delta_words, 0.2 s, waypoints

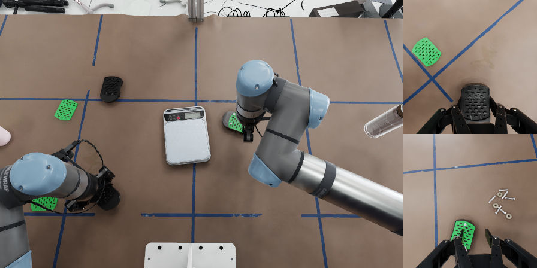R 158 731 276, 13 99 0, -9 1 -100, 56. L -298 747 77, 0 100 0, 66 0 75, 66. Camera 786, 1 94 33, 100 -1 0

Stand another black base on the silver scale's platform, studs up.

R right 33 near 95 tipaway 2 ccw 28 tipright 13 close 40 L right 63 up 15 away 38 cw 27 close 15
